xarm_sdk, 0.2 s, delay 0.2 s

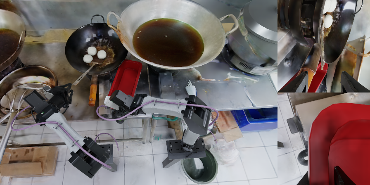R 206 112 155, 36 45 -82, 92 -31 24, 20. L 267 333 285, 88 -30 -37, 37 -8 93, 35. Camera -178 17 991, 49 -3 -87, -6 -100 0
right.set_servo_cartesian([205.9, 111.7, 155.2, 163.6, -31.5, 80.1])
right.set_gripper_position(186)
left.set_servo_cartesian([267.3, 333.5, 284.8, 111.9, 2.1, 71.7])
left.set_gripper_position(333)

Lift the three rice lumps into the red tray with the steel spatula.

right.set_servo_cartesian([208.8, 105.7, 155.3, 164.2, -30.9, 78.3])
right.set_gripper_position(0)
left.set_servo_cartesian([266.1, 332.7, 286.5, 111.3, 2.2, 71.3])
left.set_gripper_position(330)
